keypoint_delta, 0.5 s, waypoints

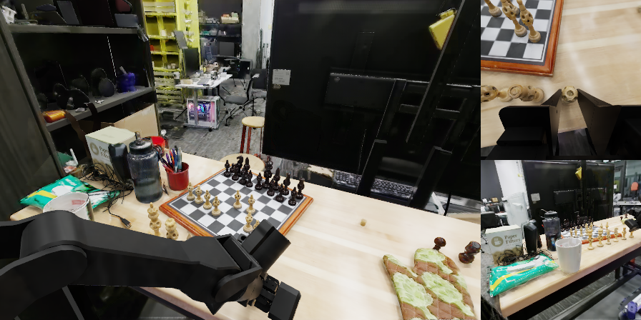R 54 477 309, 30 82 49, 86 0 -52, 20. Camera 524, 2 48 88, 100 -4 0

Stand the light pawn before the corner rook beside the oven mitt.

R500502499485500508514500491
